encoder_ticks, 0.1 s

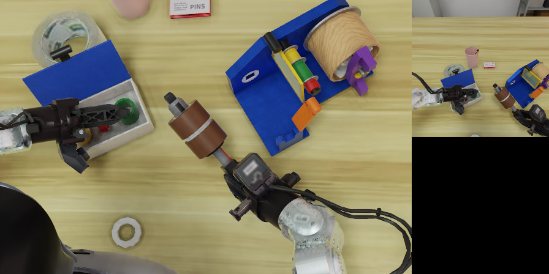R joints 20 -35 5 -24 14 22 39, 207 -115 58, 55 64 -54, -73 68 6, 20. L joints -36 56 -53 9 79 -30 22, 285 50 90, 32 -85 -42, -34 -52 78, 0. Camera 1 -204 877, 30 15 -94, 6 -99 -14
2279,1655,2109,1771,2203,2293,2497,20,1641,2683,1445,2145,2951,1709,2297,0

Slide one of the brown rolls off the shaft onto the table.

2283,1671,2127,1792,2195,2243,2505,0,1641,2683,1445,2145,2951,1709,2297,0
